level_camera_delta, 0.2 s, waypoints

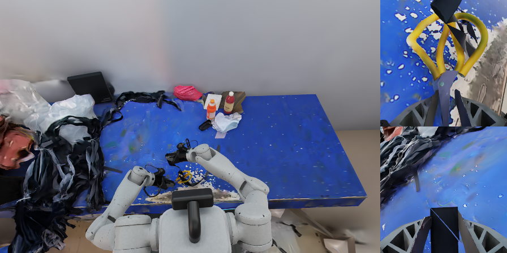R -156 1141 570, -84 50 22, 46 43 78, 32. L -125 1261 443, 70 70 10, 53 -42 -74, 22. Camera 1305, -1 82 57, 100 2 0

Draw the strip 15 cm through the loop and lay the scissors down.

R510566543489520471468 L489515501517501517478
